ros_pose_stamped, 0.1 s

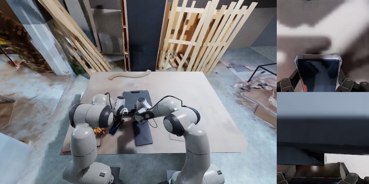R 537 27 2, 0 0 -100, 22 -98 0, 88. L 453 268 10, -31 15 -94, -42 -91 -1, 76. Camera -58 35 1109, 67 2 -74, 5 -100 2
right_pose: {position: {x: 0.5371, y: 0.0273, z: 0.0015}, orientation: {x: -0.994, y: -0.110, z: -0.001, w: 0.001}}
right_gripper: {position: 0.0877}
left_pose: {position: {x: 0.4534, y: 0.2678, z: 0.0104}, orientation: {x: -0.962, y: 0.211, z: 0.170, w: 0.041}}
left_gripper: {position: 0.0759}

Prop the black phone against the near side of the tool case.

right_pose: {position: {x: 0.5118, y: 0.0177, z: 0.0024}, orientation: {x: -0.995, y: -0.099, z: -0.001, w: 0.000}}
left_pose: {position: {x: 0.4531, y: 0.2679, z: 0.0103}, orientation: {x: -0.962, y: 0.211, z: 0.170, w: 0.040}}
left_gripper: {position: 0.0355}
